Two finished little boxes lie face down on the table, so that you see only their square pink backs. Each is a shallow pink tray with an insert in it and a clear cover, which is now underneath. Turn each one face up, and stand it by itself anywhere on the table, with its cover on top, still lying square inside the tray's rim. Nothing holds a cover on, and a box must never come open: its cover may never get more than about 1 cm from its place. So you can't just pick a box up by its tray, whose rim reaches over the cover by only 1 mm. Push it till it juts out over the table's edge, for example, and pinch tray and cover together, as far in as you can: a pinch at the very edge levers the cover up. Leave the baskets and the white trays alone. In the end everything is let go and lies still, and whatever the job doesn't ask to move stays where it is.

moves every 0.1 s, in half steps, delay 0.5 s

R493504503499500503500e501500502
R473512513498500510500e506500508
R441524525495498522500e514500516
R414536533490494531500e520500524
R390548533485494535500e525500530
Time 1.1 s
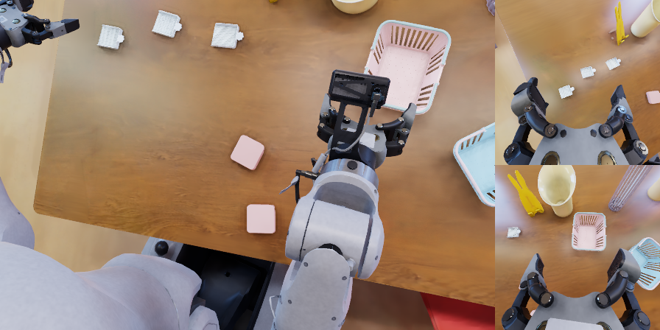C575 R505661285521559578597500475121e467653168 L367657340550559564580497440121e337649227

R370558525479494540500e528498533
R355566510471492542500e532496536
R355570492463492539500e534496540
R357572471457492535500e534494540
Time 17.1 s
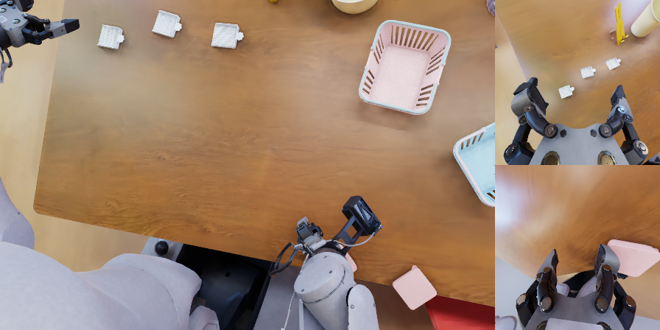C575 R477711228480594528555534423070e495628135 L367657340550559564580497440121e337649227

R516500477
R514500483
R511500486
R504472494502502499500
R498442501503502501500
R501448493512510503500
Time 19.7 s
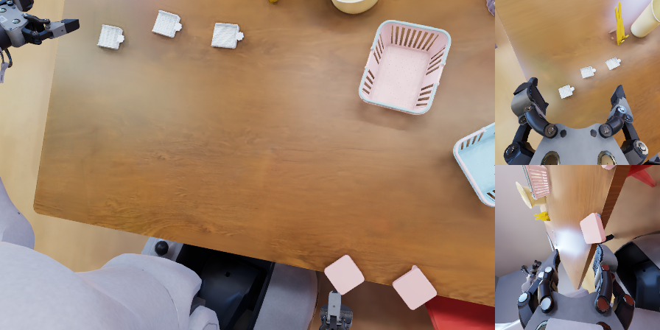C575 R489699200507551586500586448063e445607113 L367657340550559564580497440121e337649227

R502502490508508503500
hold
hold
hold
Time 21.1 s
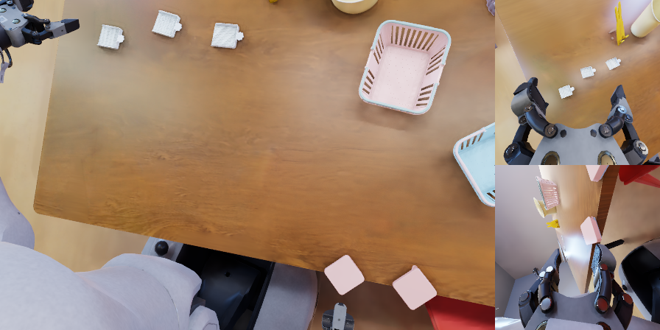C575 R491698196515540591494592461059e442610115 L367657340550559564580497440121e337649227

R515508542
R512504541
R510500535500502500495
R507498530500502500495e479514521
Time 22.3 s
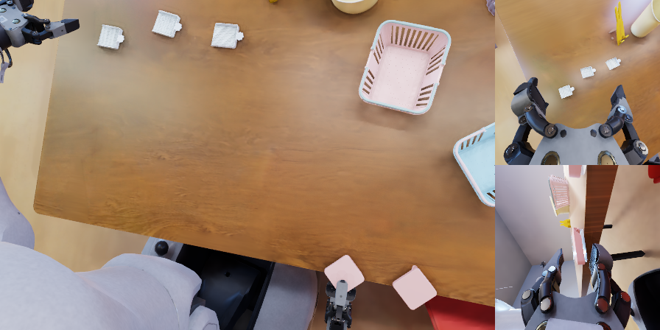C575 R492711205516516597497599484048e444634130 L367657340550559564580497440121e337649227

R500500500500500500492
R500500500500500500492
R500500500500500500492
R500500500500500500492
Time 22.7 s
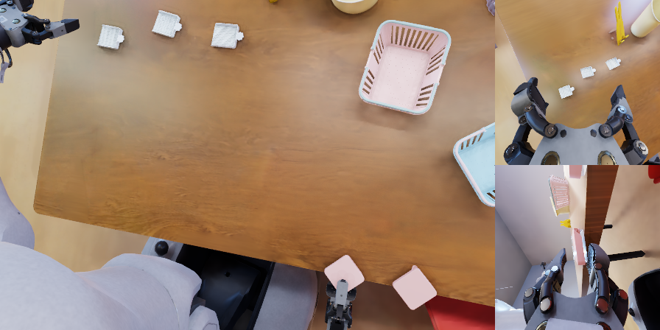C575 R492711205516516597497599484037e444634130 L367657340550559564580497440121e337649227

R500500500500500500492
R500500500500500500492
R500500500500500500492
R500500500500500500492
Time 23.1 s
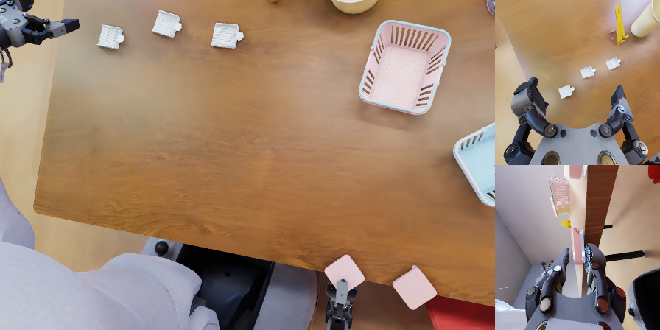C575 R492711205516516597497599484026e444634130 L367657340550559564580497440121e337649227

R500500500500500500495
R500500500500500500495
R500486500497500499506
R500474500
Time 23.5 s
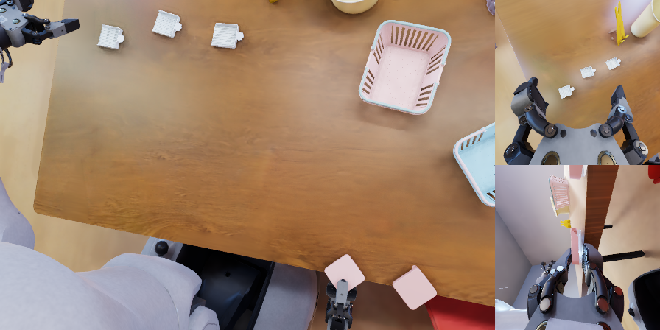C575 R492711205516516597497599484017e444634130 L367657340550559564580497440121e337649227

R499464498487500501500
R498462496476500505500
R497452495473500504500e446442474
R497452495470500503500e448442478
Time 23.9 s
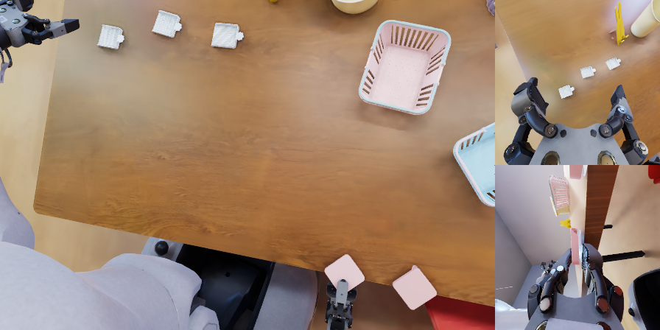C575 R492711205516516597497599484017e444634130 L367657340550559564580497440121e337649227

R500468496483502501500
R499484498
R498500496
hold
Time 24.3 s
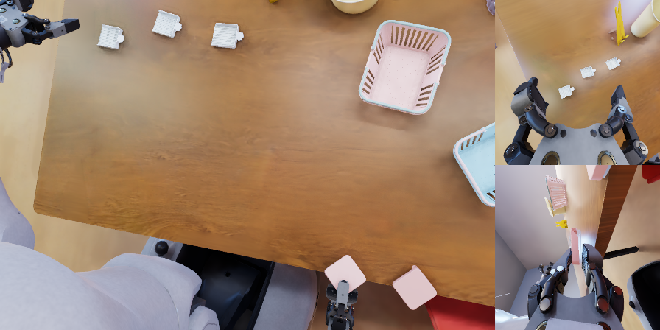C575 R492706206515525596495597475017e439627126 L367657340550559564580497440121e337649227

hold
R499500498492484459500
R499500498487468418500
R501498502486462403500
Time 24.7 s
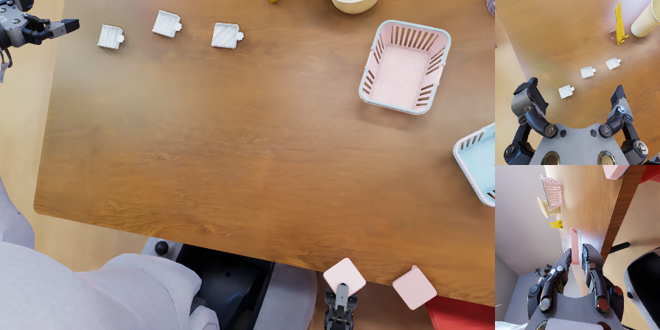C575 R492700205515537592494593463017e432620124 L367657340550559564580497440121e337649227

R503498503486462403500
R506496504486462403500e467520539
R506496504486462398500e487508515
R498494505484452389500
R490492507482444376500
R488490508481436363500e552466441
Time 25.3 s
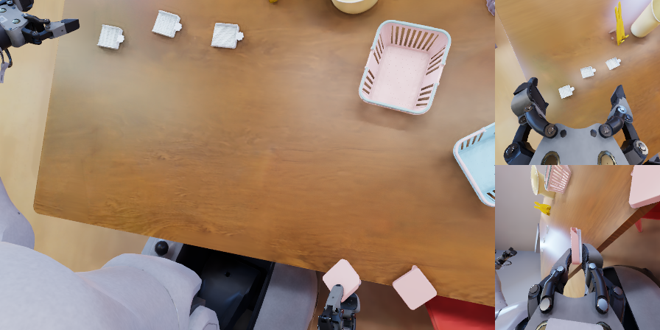C575 R491700205514538591552576460017e428622127 L367657340550559564580497440121e337649227

R475488512479426353500e564462433
R462484513478420356500e559464442
R460488509478426371500e545474459
R473496504480442390500
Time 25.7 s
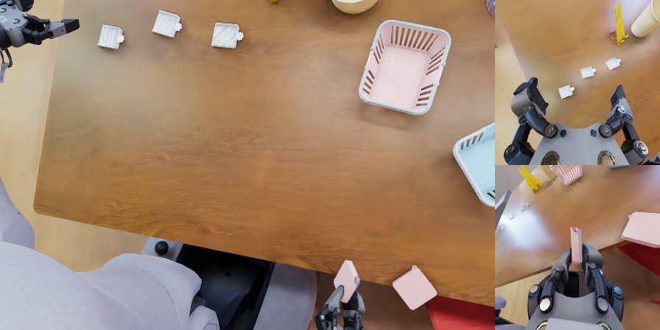C575 R494701204519540590588534467017e426623130 L367657340550559564580497440121e337649227

R487500501483454402500
R494502501485458406500
R497502499483460406500e524490485
R500502500491478447500e522490485
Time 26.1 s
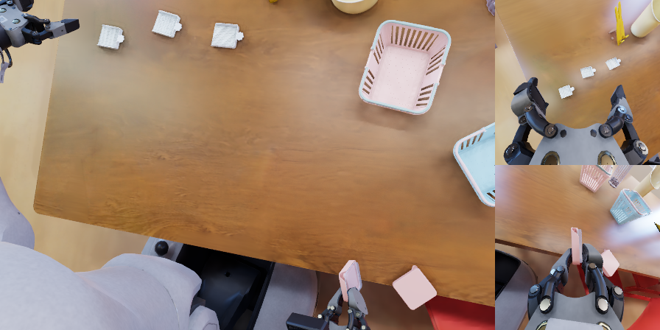C575 R494700205519538591586449504017e433619123 L367657340550559564580497440121e337649227

R494500501497492488500
R496502500
hold
hold
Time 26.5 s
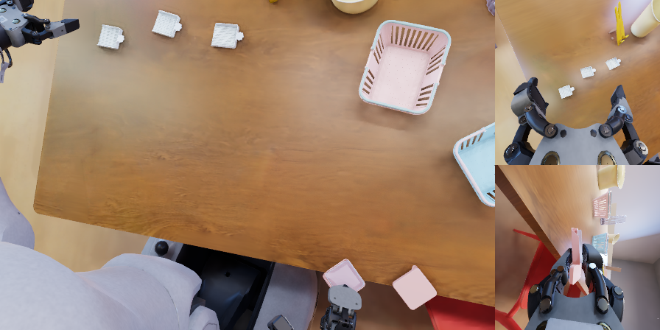C575 R492699205515537592522408534017e436618121 L367657340550559564580497440121e337649227

hold
hold
hold
hold
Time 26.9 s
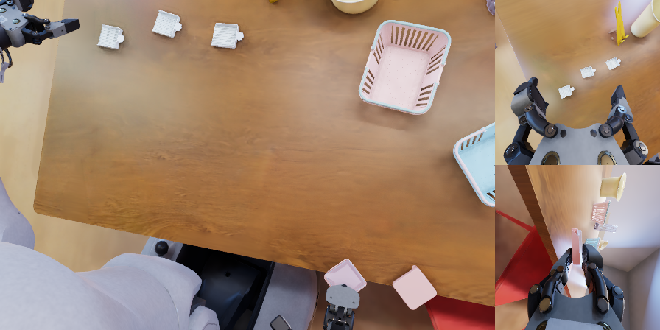C575 R492699205515538591506407537017e438617119 L367657340550559564580497440121e337649227

R501516502516500497500
R501532502532500494500
R501546502533500496500
R503544505530500497500
R504538505517500499500
R504534505506500499500
R503518503
R502510504
R502504504502500499514e484512518
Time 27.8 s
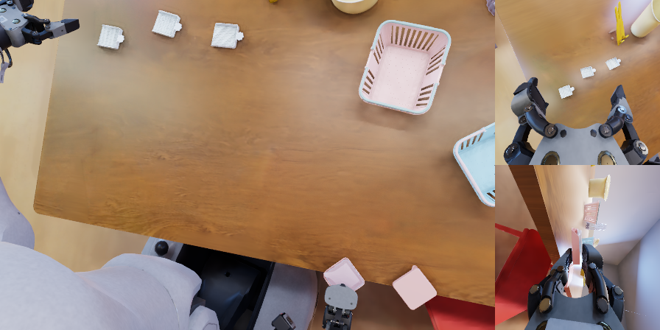C575 R491704205516521597503402520017e442625123 L367657340550559564580497440121e337649227

Re478514519
R505502502500502500506
R503502501
R503506501500500500508
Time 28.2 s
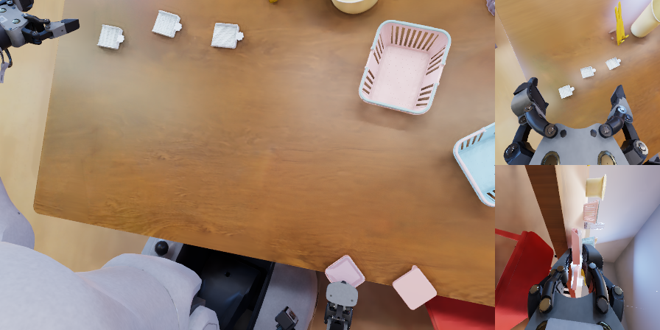C575 R492710205516513598502401513017e447632129 L367657340550559564580497440121e337649227

R503508501502500499510e490514520
R501510502502500499518e487516524
R505512502500504500513
R498508477500502500507
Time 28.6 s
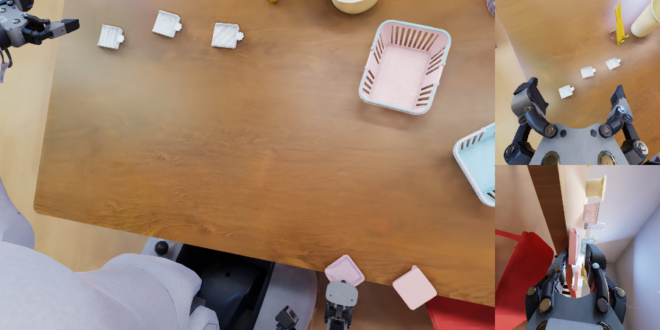C575 R492710205515513598502401512029e445634131 L367657340550559564580497440121e337649227

R494502454
R495504460
R495502465496498502500e486498502
R494498468e480498505
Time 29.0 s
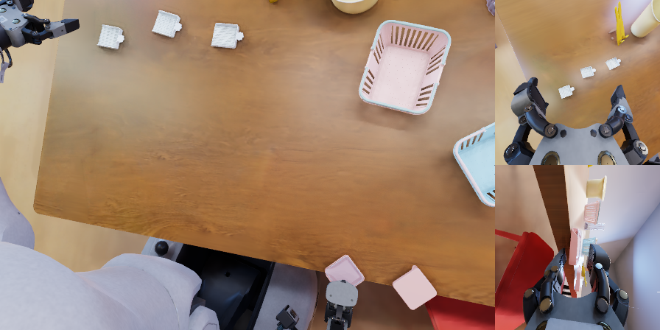C575 R492712205515512598502401512043e444636133 L367657340550559564580497440121e337649227

R501498469496504500500
R500490485484502503500
R500480496473500504500
R503468501469500503495
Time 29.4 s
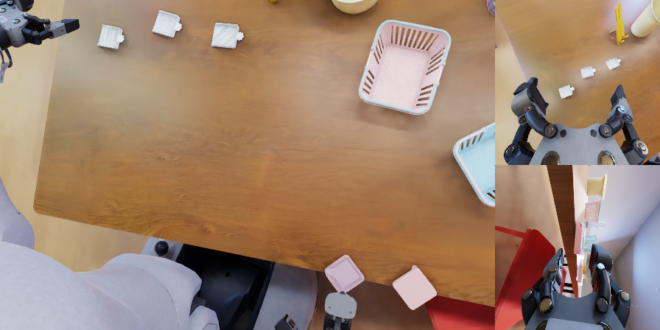C575 R491713200516512598502401512047e444635132 L367657340550559564580497440121e337649227

R502466504467502504495
R501474502480502500494
R500486500e494482487
Re507494490
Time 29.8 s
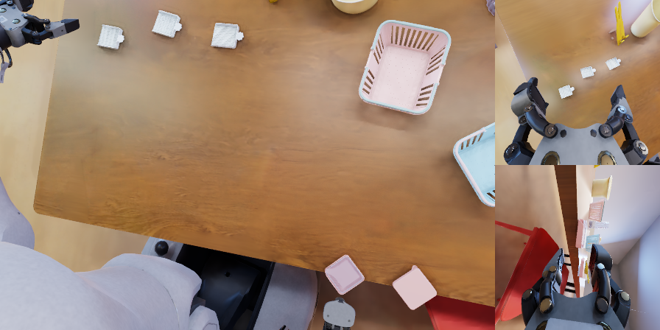C575 R490712195515521597504402520047e439632131 L367657340550559564580497440121e337649227

hold
hold
hold
R501500511
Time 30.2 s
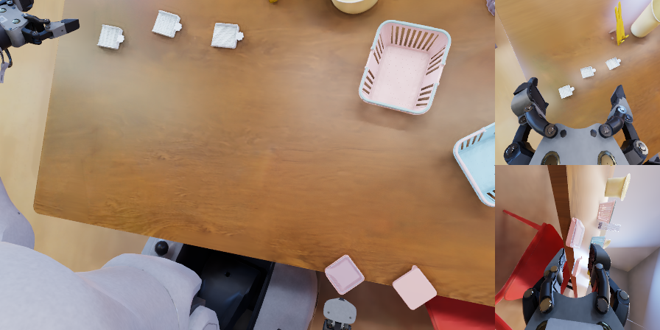C575 R491707196515537592506407537041e430624128 L367657340550559564580497440121e337649227

R502500523
R504500533e523500487
R506498537e529498482
R500500533
R502500532
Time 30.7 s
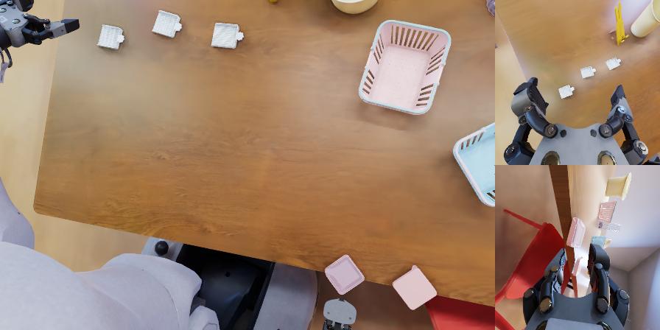C575 R490707196515538591506407537040e431623127 L367657340550559564580497440121e337649227

R504498533
R506498537e534500487
R505498535e542498481
R499500531
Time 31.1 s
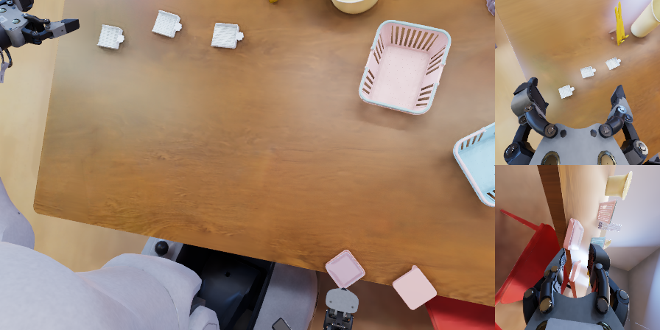C575 R492707201516538591506407537040e433623125 L367657340550559564580497440121e337649227

R497484499
R496466471e517458466
R512468450e533450456
R526478451
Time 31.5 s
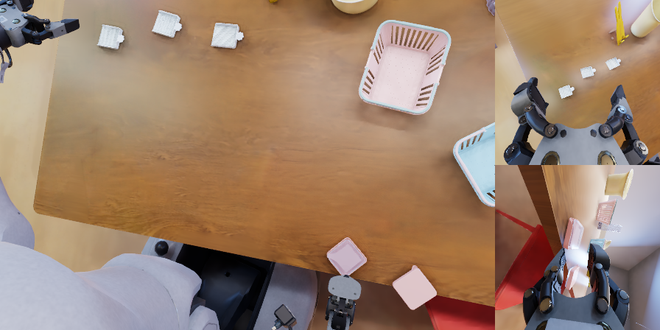C575 R493707208516538591506407537040e436624125 L367657340550559564580497440121e337649227

R550488461496496500500
R564496466
R559500475496500500500
R560502477e556492487
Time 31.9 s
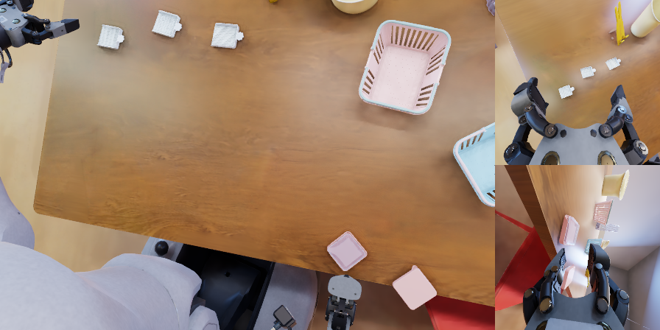C575 R493703207516537592507407536040e441620120 L367657340550559564580497440121e337649227

R560500477497498499500e560490488
R554502475495496498500
R533500485
R528500489
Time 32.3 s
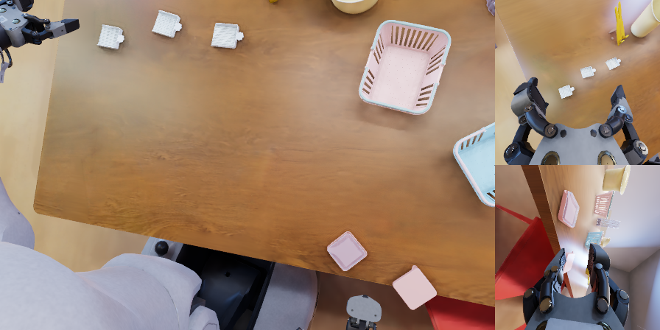C575 R501700200514538591507408538040e447616116 L367657340550559564580497440121e337649227

R528502489498500501500
R533500489
R525500493
R521500493
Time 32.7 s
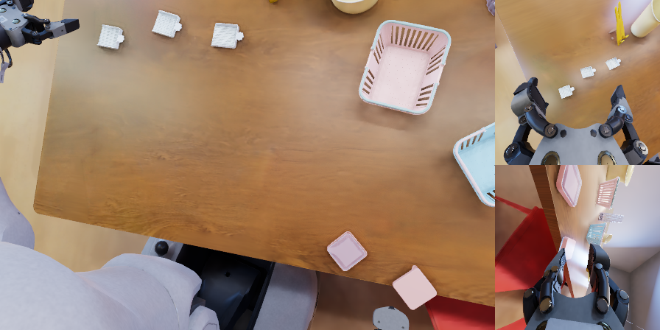C575 R513700195514540590506408540040e458615115 L367657340550559564580497440121e337649227

R517500494498500501500
R516500497
R516500497
R515500495
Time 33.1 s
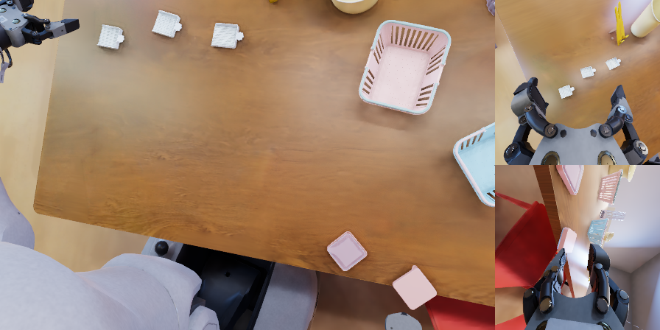C575 R518700193514541590507409541040e461615114 L367657340550559564580497440121e337649227

R514500496
R508500498
R504500500
R503498501
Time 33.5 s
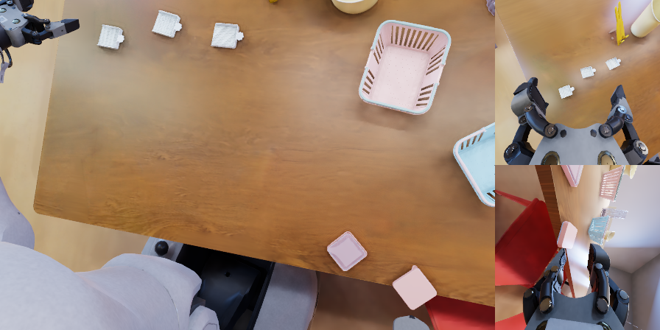C575 R521700192514542590507409541040e463615115 L367657340550559564580497440121e337649227

hold
R501520497516500497509
R500540491532500494509
R501558493533502496515
